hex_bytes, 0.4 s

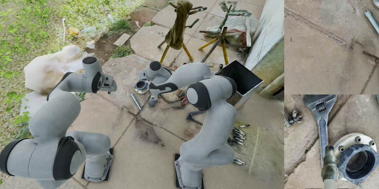R 77 942 761, -4 93 36, -99 0 -11, 13. L -247 810 551, 1 100 1, 100 -1 -7, 78. Camera 1134, 1 83 55, 100 -1 0

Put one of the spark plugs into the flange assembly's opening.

6529FE8DB7615E66F2EC6800800800800800800000
